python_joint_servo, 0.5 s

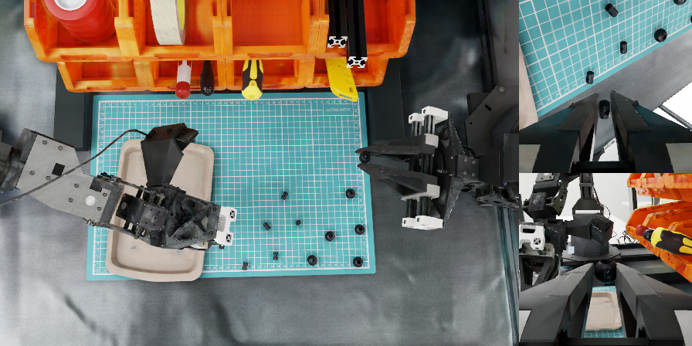R joints 39 8 76 47 -100 -3, -48 -167 192, 16 96 24, 99 -16 -2, 14. L joints -17 9 32 7 12 -106, -133 29 82, -17 -60 -78, -8 -79 61, 5. Camera -176 -5 800, 18 -4 -98, -3 -100 3
right.servo_j([0.675, 0.141, 1.334, 0.828, -1.743, -0.051])
right.gripper.move(0.014)
left.servo_j([-0.300, 0.151, 0.554, 0.129, 0.208, -1.852])
left.gripper.move(0.005)

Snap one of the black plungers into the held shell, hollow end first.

right.gripper.move(0.000)
left.servo_j([-0.307, 0.133, 0.570, 0.177, 0.176, -1.863])
left.gripper.move(0.000)
